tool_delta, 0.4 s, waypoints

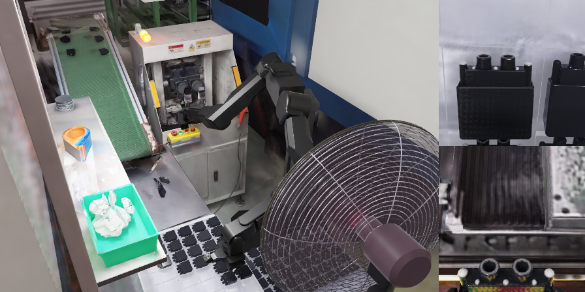R -216 1225 2046, -28 75 61, 91 -1 42, 47. L 36 1170 926, -5 100 1, -46 -4 89, 63. Camera 1235, 0 56 83, 100 0 0

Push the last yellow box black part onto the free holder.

R500500500500500500489 L487638489492530517501
